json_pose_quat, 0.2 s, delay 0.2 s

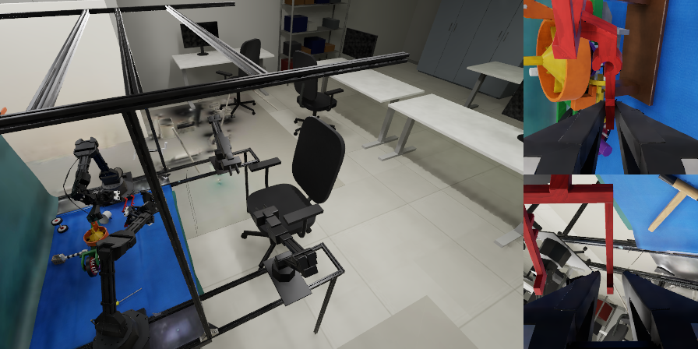R -81 -119 244, -64 -30 -71, 74 -49 -46, 15. L -91 0 189, 81 -25 -53, -56 -6 -83, 5. Camera -346 1033 1182, -32 -70 -63, -91 42 0
{"right": {"position": [-0.081, -0.119, 0.244], "rotation": [0.052, -0.776, -0.504, 0.376], "gripper": 0.015}, "left": {"position": [-0.091, 0.000, 0.189], "rotation": [0.243, -0.597, 0.640, -0.419], "gripper": 0.005}}

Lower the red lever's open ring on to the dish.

{"right": {"position": [-0.027, -0.118, 0.250], "rotation": [0.022, -0.824, -0.435, 0.363]}, "left": {"position": [-0.105, -0.014, 0.172], "rotation": [0.200, -0.588, 0.678, -0.393], "gripper": 0.000}}
